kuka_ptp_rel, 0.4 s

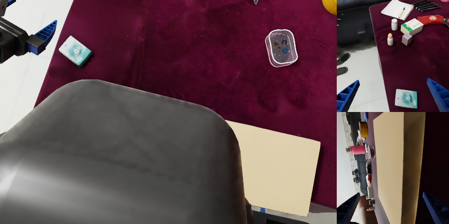R joints 46 -45 55 -85 127 74 154, 28 -285 70, 93 -3 -37, -37 0 -93, 96. L joints 16 14 35 -142 -125 -77 -63, 342 317 238, 80 -21 -57, -26 -97 -1, 102. Camera 90 -53 949, 16 4 -99, 25 -97 0

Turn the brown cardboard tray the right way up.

R: PTP_REL {A1 -13.73, A2 2.99, A3 16.30, A4 11.29, A5 -13.06, A6 8.08, A7 0.01}
R: GRIP(95.9)
